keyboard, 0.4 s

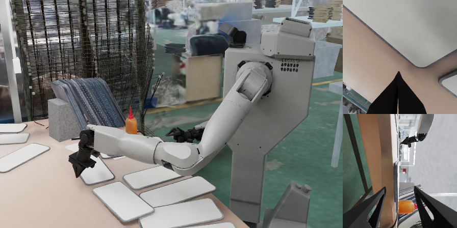R -22 876 1969, -83 -1 -55, 1 -100 1, 65. L -412 851 1539, -33 94 7, 85 33 -41, 0. Base. Head 25 57. Camera 895, 0 34 94, 100 0 0

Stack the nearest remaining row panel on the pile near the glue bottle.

R> d27 r7 s49 q6 z24
